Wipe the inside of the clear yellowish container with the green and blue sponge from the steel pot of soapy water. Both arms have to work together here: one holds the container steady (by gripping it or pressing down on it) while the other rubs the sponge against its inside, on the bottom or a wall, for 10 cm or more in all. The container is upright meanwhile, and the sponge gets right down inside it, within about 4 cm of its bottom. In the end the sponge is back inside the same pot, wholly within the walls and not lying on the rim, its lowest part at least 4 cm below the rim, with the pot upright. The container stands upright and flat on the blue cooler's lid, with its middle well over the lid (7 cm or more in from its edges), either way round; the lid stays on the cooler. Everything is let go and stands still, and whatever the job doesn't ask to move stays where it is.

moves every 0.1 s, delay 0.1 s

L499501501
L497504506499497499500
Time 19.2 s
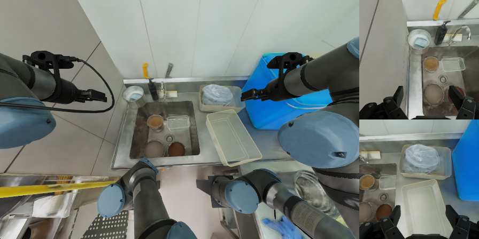C560 R579593331501589545600498502087 L407589326497587548600501505087

L495510512497494498500
L493516520495490497500
L492520525495488497500
L493523532495486497500
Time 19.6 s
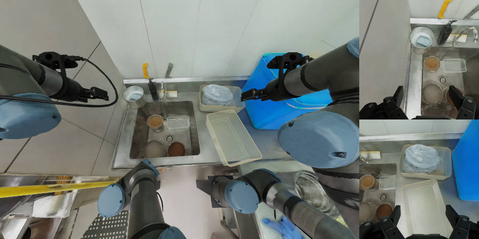C560 R579593331501589545600498502087 L405594332495590544599498516087

L496527536495484498500
L500531539495483499500
L503532540497483500500
L507532540498484500500
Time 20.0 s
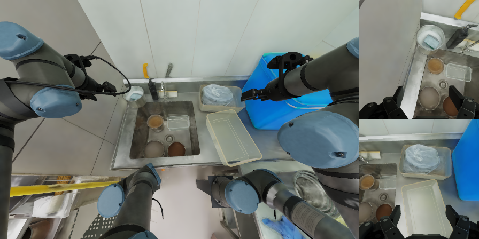C560 R579593331501589545600498502087 L404604344489592537594498533087

L510532538499484500500
L513530534499486501500
L513524529500488501500
L511519522501491501500
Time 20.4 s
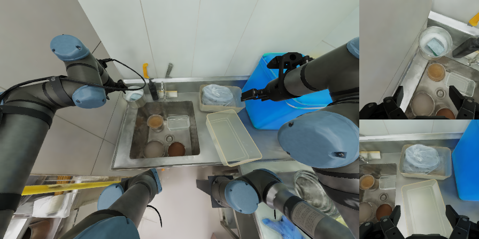C560 R579593331501589545600498502087 L408615357482593533586499551087

L507511514501494501500
L503505506
L501501501
hold
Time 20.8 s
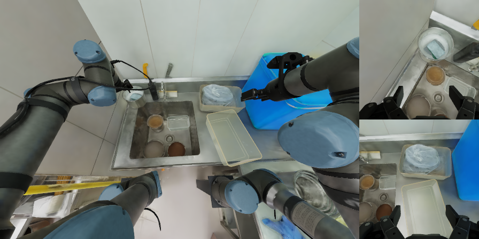C560 R579593331501589545600498502087 L410619362479592532583499557087

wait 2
L499501504500499499500
L496505514499495498500
L493513528497489497500
L490522542496483496500
L489531552495479496500
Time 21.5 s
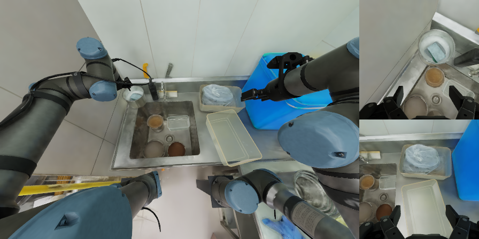C560 R579593331501589545600498502087 L408621368478593529577498564087

L489539558495476496500
L491547559494475498500
L493553557494476499500
L495556552495478500500
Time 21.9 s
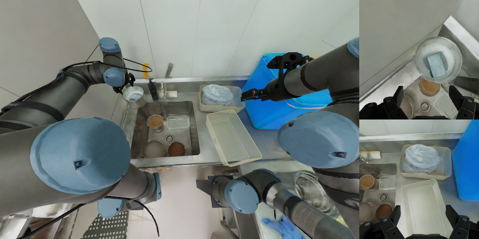C560 R579593331501589545600498502087 L405636389475596516555500584087

L496553544496481500500
L498544532497484500500
L500529520498490500500
L501514508499496500500
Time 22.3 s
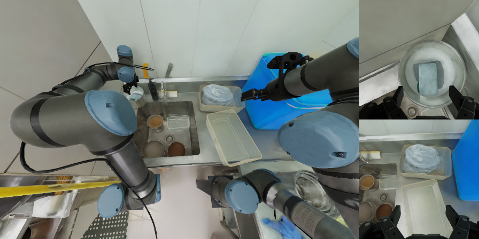C560 R579593331501589545600498502087 L403654405473596505533505594087

L501505502
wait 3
R502504501499500500500
R509517504497498499500
R519536507494496498500
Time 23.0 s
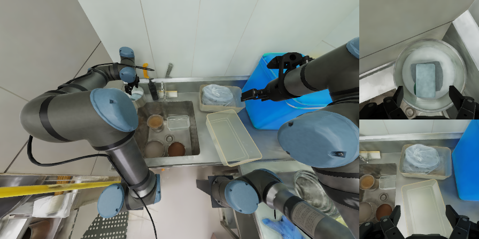C560 R579594332500589545600498502087 L403655405473596504532505594087

R531554507490494497500
R540568504488493498500
R548578498487492500500
R553583489488491502500
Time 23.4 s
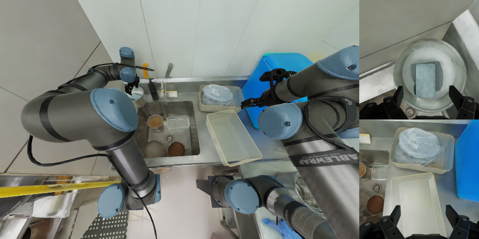C560 R593617334499595532599497512087 L403655405473596504533505594087

R554584480489491505500
R551580472491492506500
R544573468494493508500
R535560468496494507500
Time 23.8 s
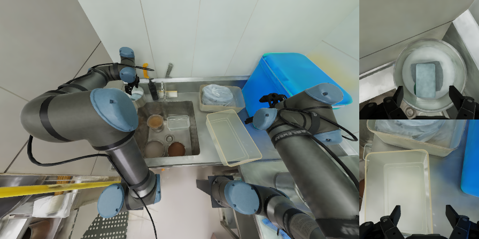C560 R612646325490598520597505522087 L403655405473596504533505594087

R525546472498496507500
R515528482499498504500
R506513491
R501503498
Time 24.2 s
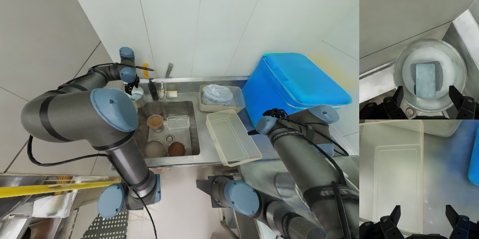C560 R618658317483597518596512525087 L403655405473596504533505594087

hold
hold
hold
R499505501500500500460 L499505500500500501479
R499510502500500500460 L498510500500500501479
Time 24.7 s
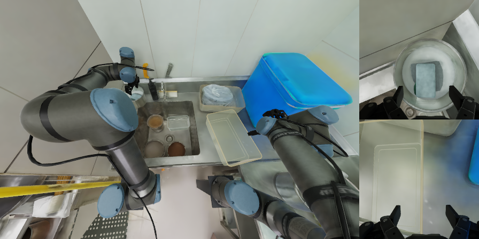C560 R618659317483597518596512525087 L403655405473596504533505594087

R498514503499500500460 L498513500500500500480
R498514503499500500465 L498513501500500500495
R497514503500500500481 L498514501
R498514502500500500487 L497514501
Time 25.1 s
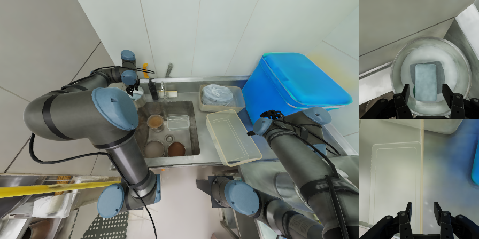C560 R618663318483597517596512525041 L403660405472596504533505594066

R498509502 L498509500
R498508502 L498508500
R498509502 L498508500
R499510501 L498509501
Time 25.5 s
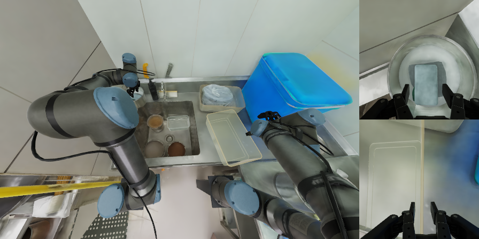C560 R617667319483597517596512525034 L402664405472596504533505594066

R499509501 L498508501
R499508501 L498507500
R498509501 L498507500
R499507501 L498506500
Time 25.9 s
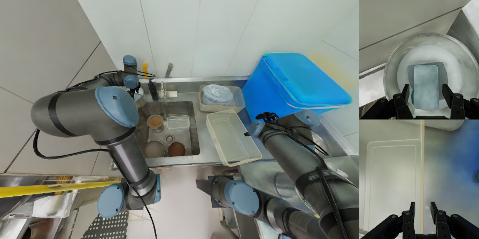C560 R617670320483597517596512525034 L402666406472596504533505594066

R499506501 L499506501
R499506501 L499505500
R499506501 L499505500
R499506501 L499505500
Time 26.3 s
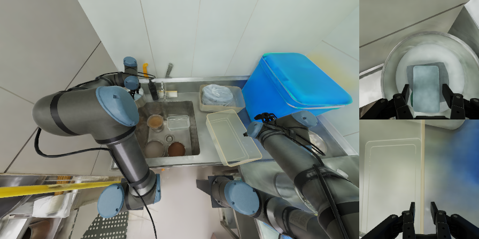C560 R616672320483597517596512525034 L402669406472596504533505594066

R499505501 L498505500
R499504500 L498504500
R500504500 L499503500
R500504500 L499503500
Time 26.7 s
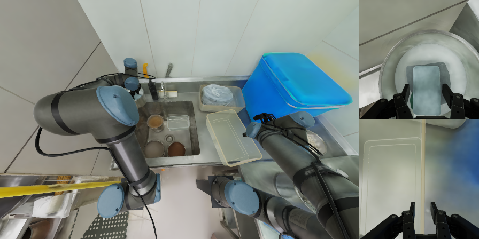C560 R616673320483597517596512525034 L401670406472596504533505594066

R500504501 L499503500
R499503501 L499503500
R499503501 L499503500
R499504500 L499503500
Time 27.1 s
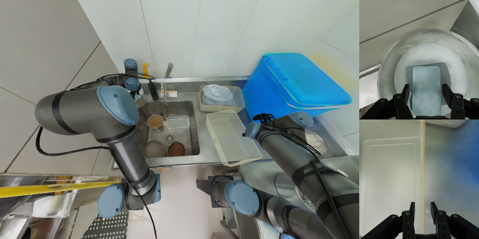C560 R616674321483597517596512525034 L401671406472596504533505594066

R500504500 L499503500
R500503500 L499502501
R500503500 L499502500
R499503500 L499502500
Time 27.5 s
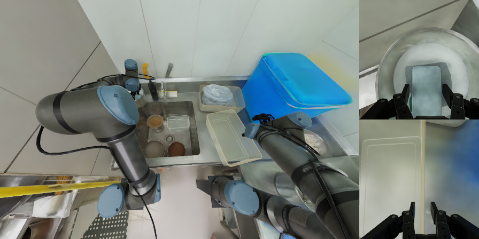C560 R616675321483597517596512525034 L401672406472596504533506594066

R499504500 L499502501
R499503501 L499503501
R500503500 L499502500
R500501500500500500466
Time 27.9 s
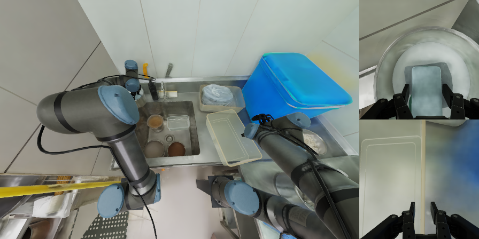C560 R615676321483597517596512525034 L401673406472596504533506594066

R500501500500500500466
R500500500500500500467
R500500500500500500484
R500500500500500500495
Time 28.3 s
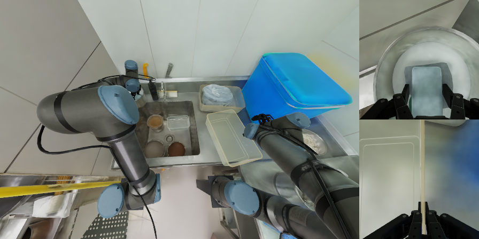C560 R615676321483597517596512525005 L401673406472596504533506594066

R500500500500500500495
R500500500500500500495
L500499500500501500460
L500499500500501500460
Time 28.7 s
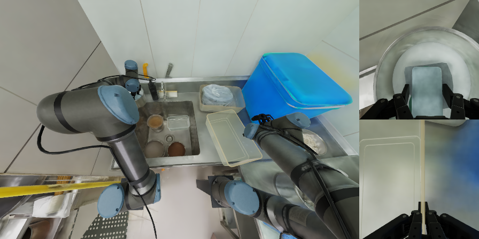C560 R615676321483597517596512525005 L401673406472596504533506594066

L500499500500500500460
L500500500500500500460
L500500500500500500460
L500500501500500500460
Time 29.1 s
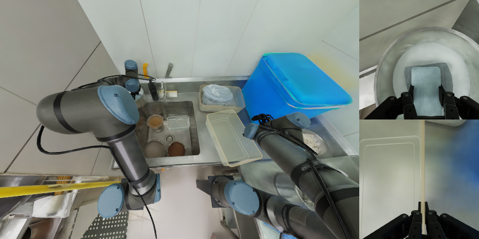C560 R615676321483597517596512525005 L401673406472596504533506594046

L500500500500500500460
hold
hold
hold
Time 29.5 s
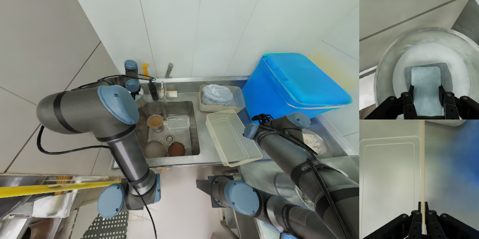C560 R615676321483597517596512525005 L401673406472596504533506594046

hold
L499487501
L499473502
L498453503
L498444503
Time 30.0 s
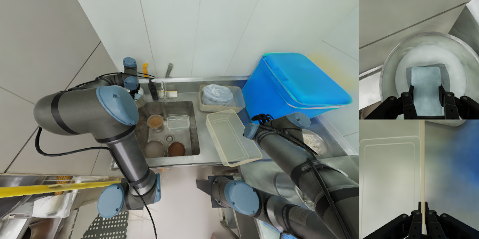C560 R615676321483597517596512525005 L400667406472596504533506594046

L505439497501505500490
L513441491501510500490
L524451481500516500490
L530460476500519500490
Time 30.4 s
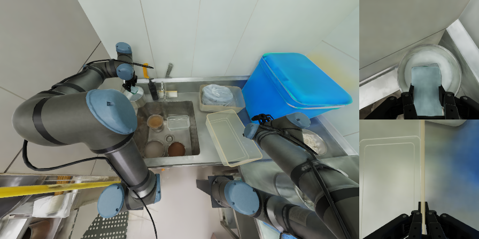C560 R615676321483597517596512525005 L404645404473596507543505590046

L533467472500521500490
L533468473500521500490
L532470473500520500490
L533470472500520500490
